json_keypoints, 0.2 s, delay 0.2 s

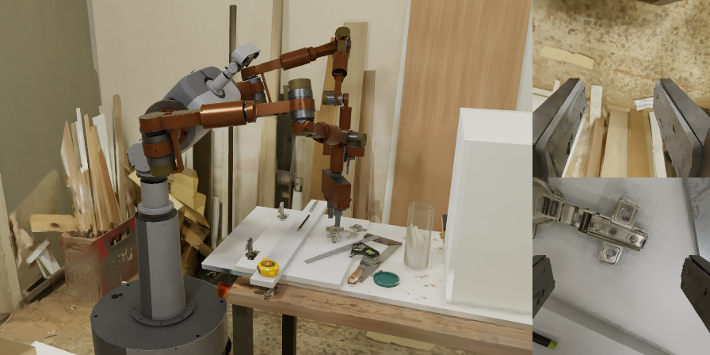R 698 -48 100, 0 0 -100, 50 -86 0, 56. L 660 314 142, -1 0 -100, -98 -20 1, 29. Base. Camera 993 -1767 877, -28 90 -34, 96 29 0
{"right": {"points": [698.5, -47.8, 219.7, 678.8, -14.7, 99.9, 717.1, -80.3, 99.5]}, "left": {"points": [660.6, 313.8, 261.8, 636.1, 308.6, 142.0, 683.8, 318.5, 141.7]}, "base": [0.0, 0.0, 0.000]}

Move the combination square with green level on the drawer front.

{"right": {"points": [785.6, -95.7, 224.8, 792.9, -58.4, 104.8, 778.4, -133.2, 104.8]}, "left": {"points": [660.7, 313.6, 261.8, 636.4, 308.5, 141.9, 683.6, 318.3, 141.7]}}
